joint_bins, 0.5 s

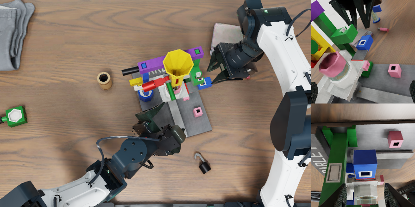R joints 6 121 104 -79 -30 79, 376 -127 139, -13 48 -86, -96 -26 0, 38. L joints -51 75 13 48 -9 27, 246 -3 152, 74 -63 -25, -66 -58 -48, 90. Camera 22 38 925, 33 0 -95, 0 -100 0

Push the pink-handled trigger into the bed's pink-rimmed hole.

128 128 128 128 128 128 106 128 128 128 128 128 128 255
